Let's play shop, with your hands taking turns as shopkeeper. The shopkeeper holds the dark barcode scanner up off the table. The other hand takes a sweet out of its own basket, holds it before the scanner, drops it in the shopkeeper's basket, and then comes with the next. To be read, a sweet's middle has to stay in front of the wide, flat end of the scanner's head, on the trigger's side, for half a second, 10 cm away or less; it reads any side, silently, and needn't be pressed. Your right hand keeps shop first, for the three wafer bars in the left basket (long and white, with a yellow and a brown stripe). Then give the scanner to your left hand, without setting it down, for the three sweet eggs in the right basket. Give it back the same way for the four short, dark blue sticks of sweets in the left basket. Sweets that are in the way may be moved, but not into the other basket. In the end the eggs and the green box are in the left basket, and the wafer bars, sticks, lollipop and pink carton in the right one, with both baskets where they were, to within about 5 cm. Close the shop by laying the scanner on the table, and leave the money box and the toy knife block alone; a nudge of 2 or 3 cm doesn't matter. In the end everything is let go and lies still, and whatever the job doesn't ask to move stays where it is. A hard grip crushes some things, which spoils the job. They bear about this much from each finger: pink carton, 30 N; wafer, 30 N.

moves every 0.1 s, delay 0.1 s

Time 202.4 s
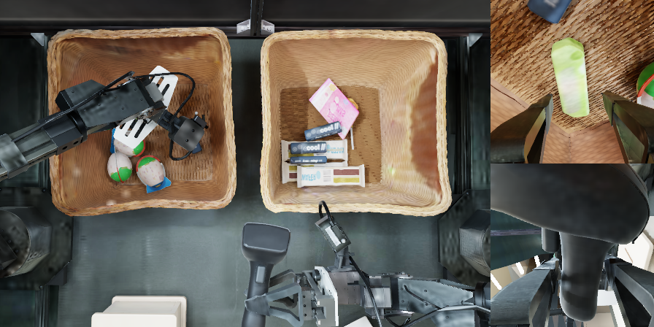C587 R498640210400502499502600499038 L449696288484598508449499414043

L507468496497505496500
L515461496496508493500
L520464494494511491500
L523469491492514489500
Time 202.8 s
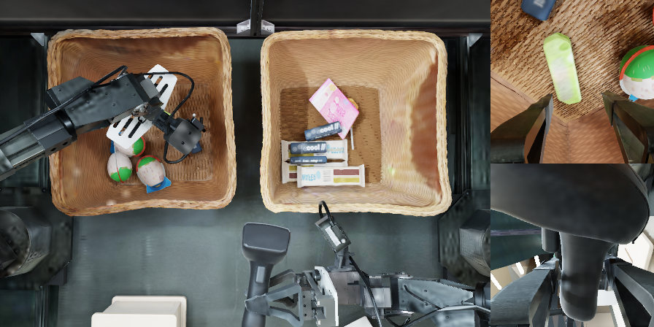C587 R498640210400502499502600499038 L450688286486599503443495418043

L526473489490516488500
L527474489490516488500
L527474488490516488500
L528475488490516487500
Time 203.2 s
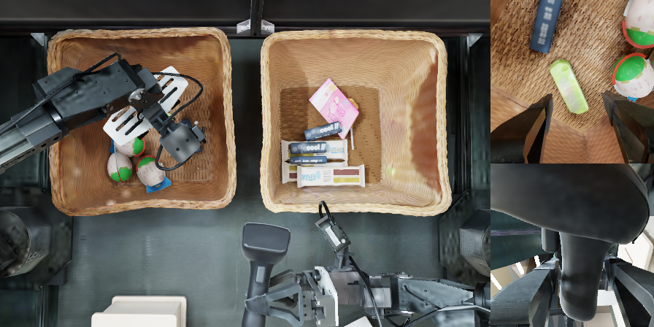C587 R498640210400502499502600499038 L458681281497600491428492432043

L528474488489516487500
L527475488489516487500
L524480489490515489500
L522482490491513490500
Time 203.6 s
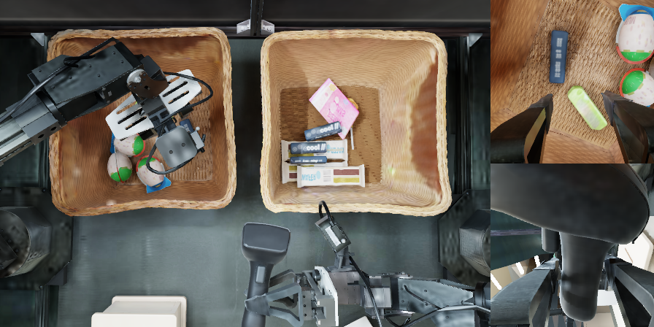C587 R498640210400502499502600499038 L466674277508597478414495448043

L517486492493510493500
L513489495495507495500
L508493498497503497500
L505495500499501497500
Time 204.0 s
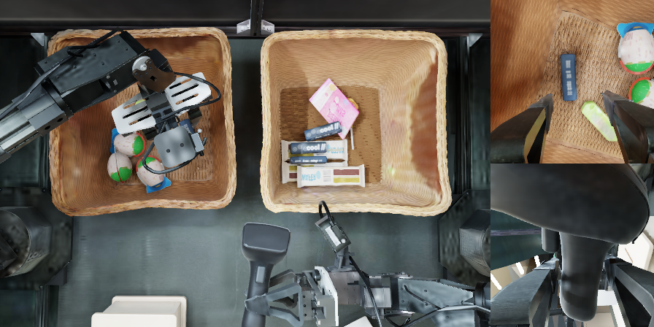C587 R498640210400502499502600499038 L471670274511594469409497458043

L504496501
L504496501
L503496500
L503496500
L503496501
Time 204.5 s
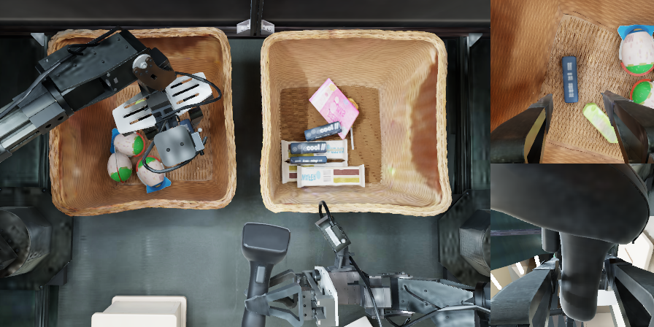C587 R498640210400502499502600499038 L471670274512594468409497459043

L502496501
L502497501
L501498501
hold
